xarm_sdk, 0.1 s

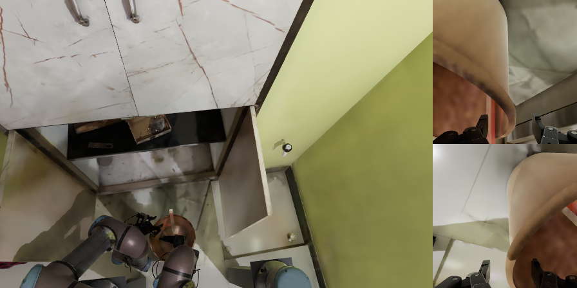R 136 7 86, 40 -44 -81, 83 54 12, 55. L 351 155 88, 36 -64 -68, 80 59 -12, 58. Camera 102 25 1999, 35 -13 -93, -10 -99 10
right.set_servo_cartesian([135.8, 6.9, 86.2, 171.5, 35.4, 118.2])
right.set_gripper_position(535)
left.set_servo_cartesian([350.6, 155.2, 88.0, -169.8, 46.6, 133.7])
left.set_gripper_position(567)

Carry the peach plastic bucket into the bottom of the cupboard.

right.set_servo_cartesian([136.7, 5.7, 82.3, 171.7, 35.7, 118.4])
right.set_gripper_position(539)
left.set_servo_cartesian([351.5, 154.0, 83.0, -169.8, 46.4, 133.7])
left.set_gripper_position(571)
